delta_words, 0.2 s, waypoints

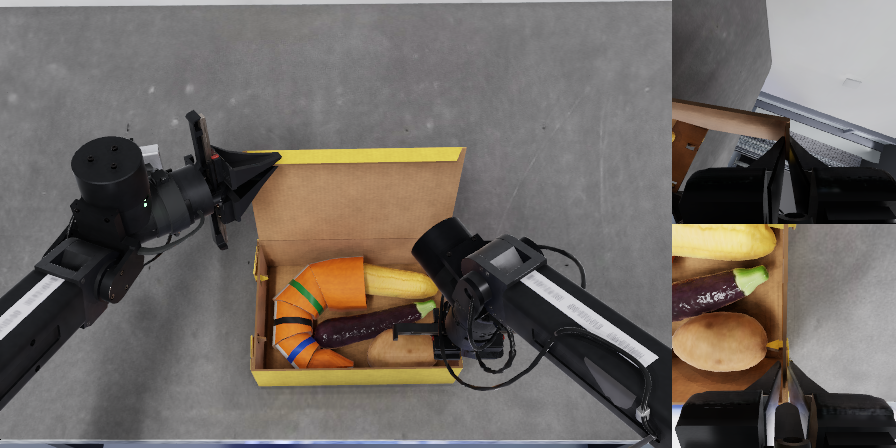R 144 781 223, 0 100 -1, 100 0 1, 5. L -77 597 386, 82 19 54, -1 -94 35, 3. Camera 848, -1 89 46, 100 1 0

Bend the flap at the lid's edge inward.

R near 1 tipnear 1 close 5 L left 1 down 6 near 19 tipaway 17 tipleft 1 close 3
